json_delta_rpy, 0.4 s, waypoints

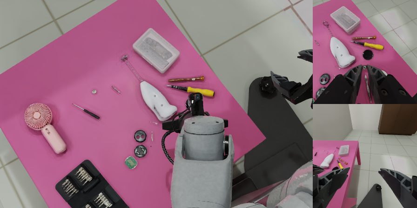R 253 -194 170, 80 14 -58, 15 -99 -3, 79. L 280 39 53, 41 -20 -89, -45 -89 0, 10. Camera 81 246 1133, 24 -13 -96, -48 -88 0

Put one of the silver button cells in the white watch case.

{"left": {"position": {"x": -33.5, "y": -18.9, "z": -9.3}, "rotation": {"roll": -0.1, "pitch": -0.3, "yaw": -2.5}, "grip": 0.08}}
